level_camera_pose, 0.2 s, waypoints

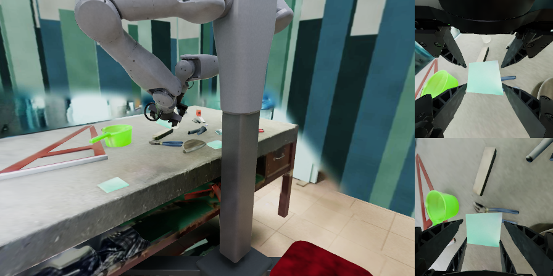R -189 256 1074, -37 92 11, 92 38 -4, 81. L -195 268 1023, -22 66 72, 93 37 -6, 70. Camera 384, 0 31 95, 100 0 0
R453564519463592511592538496081 L451567506478566572593537494070

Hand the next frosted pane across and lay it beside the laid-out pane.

R456563522463592511593538496083 L451567503478566572593537494057
